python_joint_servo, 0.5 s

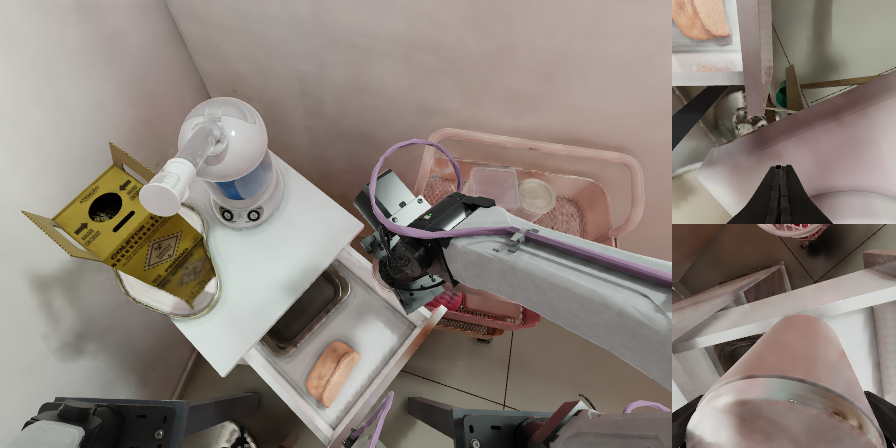R joints 39 98 55 -40 2 96, 244 -119 249, 12 6 -99, -83 -54 -13, 76. L joints -101 111 69 -48 0 -61, -64 -21 235, 0 -1 -100, -65 -76 0, 0. Camera 83 -38 812, 40 3 -92, 3 -100 -2
right.servo_j([0.684, 1.704, 0.966, -0.699, 0.030, 1.678])
right.gripper.move(0.076)
left.servo_j([-1.764, 1.929, 1.202, -0.838, -0.005, -1.058])
left.gripper.move(0.000)

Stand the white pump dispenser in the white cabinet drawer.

right.servo_j([0.939, 1.730, 0.871, -0.556, 0.060, 1.807])
right.gripper.move(0.070)
left.servo_j([-1.766, 1.930, 1.202, -0.845, 0.005, -1.061])
